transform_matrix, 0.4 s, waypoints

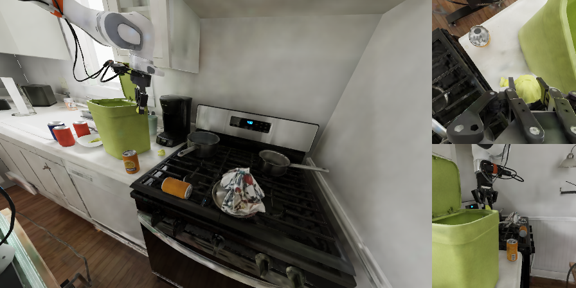R 531 4 275, -10 14 -99, 41 91 8, 36. Camera 139 -589 438, 82 37 -44, 46 -88 10
matrix: -0.906 0.412 -0.102 0.531 0.397 0.907 0.138 0.004 0.150 0.085 -0.985 0.275; gripper: 0.036

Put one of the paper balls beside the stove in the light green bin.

matrix: -0.965 0.264 -0.003 0.512 0.263 0.964 0.028 0.077 0.011 0.026 -1.000 0.340; gripper: 0.000
